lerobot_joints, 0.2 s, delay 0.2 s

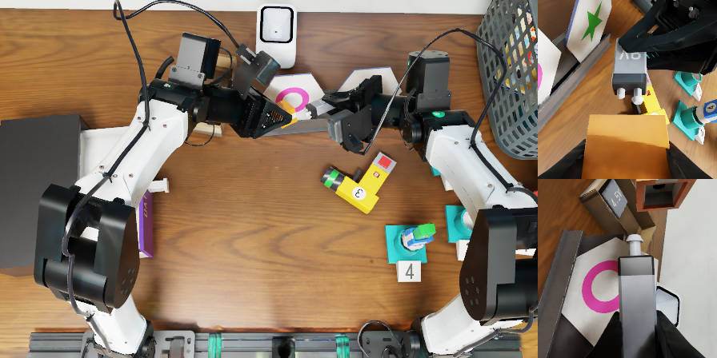R joints 4 103 67 -11 -50 -104, 426 -90 172, 39 79 -47, 55 21 81, 18. L joints -16 107 81 -29 52 10, 392 3 190, 12 -85 -51, -73 -43 54, 39. Camera 26 34 900, 33 -2 -94, 0 -100 2
{"right_j1.pos": 3.5, "right_j2.pos": 102.6, "right_j3.pos": 66.8, "right_j4.pos": -10.7, "right_j5.pos": -50.1, "right_j6.pos": -104.1, "right_grip.pos": 19, "left_j1.pos": -15.9, "left_j2.pos": 107.5, "left_j3.pos": 80.9, "left_j4.pos": -29.0, "left_j5.pos": 52.3, "left_j6.pos": 9.6, "left_grip.pos": 39}

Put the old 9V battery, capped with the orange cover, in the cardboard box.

{"right_j1.pos": 4.4, "right_j2.pos": 102.6, "right_j3.pos": 67.7, "right_j4.pos": -6.3, "right_j5.pos": -51.2, "right_j6.pos": -102.6, "right_grip.pos": 0, "left_j1.pos": -16.0, "left_j2.pos": 107.6, "left_j3.pos": 81.0, "left_j4.pos": -28.1, "left_j5.pos": 51.2, "left_j6.pos": 8.6, "left_grip.pos": 0}
